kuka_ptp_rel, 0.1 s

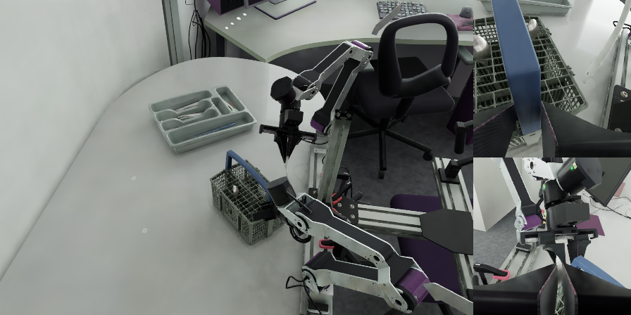R joints 50 62 44 -13 -37 -32, 127 18 259, -2 90 -43, 98 11 17, 4. L joints -39 42 25 -27 18 16, 155 100 153, 33 -67 -66, -89 -46 3, 17. Camera 133 811 1064, 12 -69 -71, -99 -16 0

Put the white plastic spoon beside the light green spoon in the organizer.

R: PTP_REL {A1 -1.81, A2 -1.26, A3 0.04, A4 -2.18, A5 -0.12, A6 0.44}
R: GRIP(0.0)
L: PTP_REL {A1 -0.01, A2 0.08, A3 0.05, A4 -0.05, A5 0.12, A6 0.00}
L: GRIP(50.4)
